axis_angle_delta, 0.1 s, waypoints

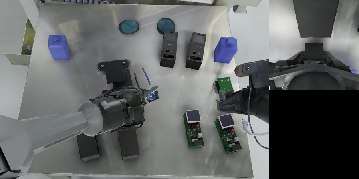R 271 -238 95, 60 12 -79, -19 98 0, 56. L 283 42 32, 48 7 -88, -16 99 -1, 40. Camera -4 20 712, 41 -1 -91, 1 -100 2

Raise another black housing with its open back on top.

right position: 0.0 0.0 0.0; rotation: -0.12 0.85 0.51 0.4; gripper: 5.6
left position: 2.5 1.5 0.0; rotation: -0.06 -0.03 -1.00 30.9; gripper: 0.0
